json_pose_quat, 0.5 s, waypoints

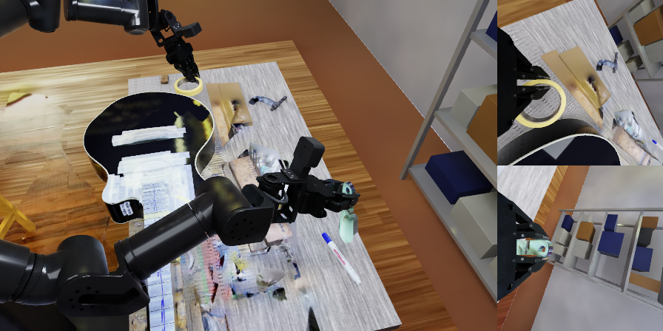R 766 -121 196, 92 15 -36, 24 -95 21, 34. L 494 562 83, 39 -32 -86, -64 -77 0, 12. Camera 440 -581 855, 14 66 -74, 98 -21 0
{"right": {"position": [0.766, -0.121, 0.196], "rotation": [0.020, 0.810, 0.159, 0.564], "gripper": 0.034}, "left": {"position": [0.494, 0.562, 0.083], "rotation": [0.088, 0.909, -0.326, 0.245], "gripper": 0.012}}

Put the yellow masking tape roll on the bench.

{"right": {"rotation": [0.021, 0.810, 0.159, 0.564], "gripper": 0.000}, "left": {"position": [0.412, 0.601, 0.035], "rotation": [0.099, 0.895, -0.364, 0.237], "gripper": 0.000}}
